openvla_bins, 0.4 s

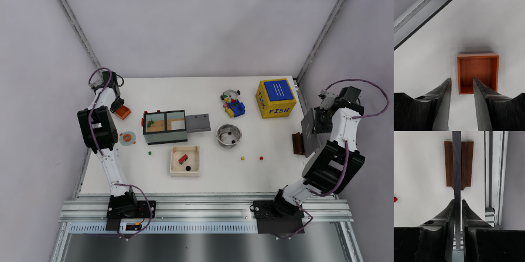R 505 -4 923, 8 8 99, 99 10 -9, 7. L -425 -116 1121, -44 12 89, 58 -71 39, 28. Camera 966, -2 -51 -86

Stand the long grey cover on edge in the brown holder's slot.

129 130 133 130 130 128 0 128 128 128 128 128 128 81
